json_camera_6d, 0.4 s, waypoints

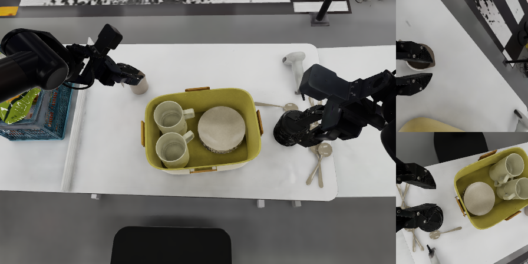R 252 -5 633, -26 21 94, 37 -88 30, 31. L -208 -192 870, 48 -6 88, 62 73 -29, 22. Camera 845, -5 -35 -94
{"right": {"position": [0.252, -0.005, 0.633], "rotation": [-0.893, -0.423, -0.154, 0.366, -0.881, 0.300], "gripper": 0.031}, "left": {"position": [-0.208, -0.192, 0.870], "rotation": [0.620, -0.684, -0.383, 0.621, 0.727, -0.293], "gripper": 0.022}}

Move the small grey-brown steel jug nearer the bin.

{"right": {"position": [0.252, -0.005, 0.633], "rotation": [-0.893, -0.424, -0.154, 0.366, -0.881, 0.300], "gripper": 0.032}, "left": {"position": [-0.208, -0.178, 0.900], "rotation": [0.621, -0.687, -0.378, 0.623, 0.725, -0.293], "gripper": 0.022}}
